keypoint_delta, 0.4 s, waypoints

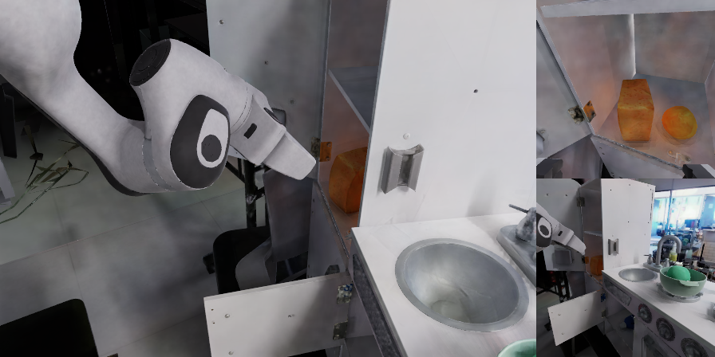R 37 377 657, 63 65 43, 49 11 -87, 77. Camera 540, 0 56 83, 100 0 0

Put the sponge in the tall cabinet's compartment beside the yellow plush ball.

R496494497494503503503500498
